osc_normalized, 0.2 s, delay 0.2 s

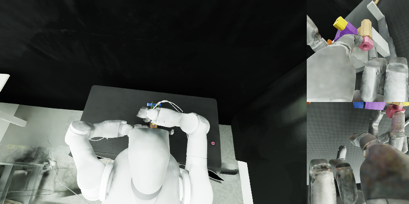R 429 84 114, 4 2 -100, -61 -79 -4, 19, tips -41 -83 194, -37 -107 193, -21 -77 97, -3 -80 91, 17 -87 79. L 360 32 93, 3 -100 -3, -4 3 -100, 19, tips -43 86 192, -41 113 193, -20 80 100, 0 82 92, 19 85 84. Camera 52 -12 1242, 43 2 -90, 10 -99 2

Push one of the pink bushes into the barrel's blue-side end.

[0.000, 0.000, 0.000, 0.000, 0.000, 0.000, 0.57, 0.000, 0.000, 0.000, 0.000, 0.000, 0.000, 0.000, 0.000, 0.000, 0.000, 0.000, 0.000, 0.000, 0.000, 0.000, -0.004, -0.005, 0.001, 0.000, 0.000, 0.000, 1.00, 0.000, 0.000, 0.000, 0.000, 0.000, 0.000, 0.000, 0.000, 0.000, 0.000, 0.000, 0.000, 0.000, 0.000, 0.000]
